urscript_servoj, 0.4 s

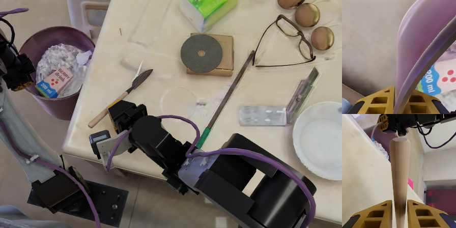R joints 66 115 40 54 3 -72, 197 202 508, 41 84 -36, 42 18 89, 10. L joints 45 135 76 -34 -3 0, 253 499 347, -8 -1 -100, 70 -71 -5, 3. Camera 1 5 1311, 27 8 -96, 25 -97 -1
servoj([1.1593, 2.0027, 0.6944, 0.9415, 0.0479, -1.2537]) # right
rq_move(226) # right
servoj([0.7938, 2.3518, 1.3210, -0.6013, -0.0502, 0.0074]) # left
rq_move(246) # left

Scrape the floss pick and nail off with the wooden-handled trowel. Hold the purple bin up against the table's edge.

servoj([1.1528, 1.9979, 0.6859, 0.9961, 0.0427, -1.2514]) # right
rq_move(255) # right
servoj([0.7822, 2.3078, 1.3296, -0.6129, -0.0359, -0.0036]) # left
rq_move(255) # left
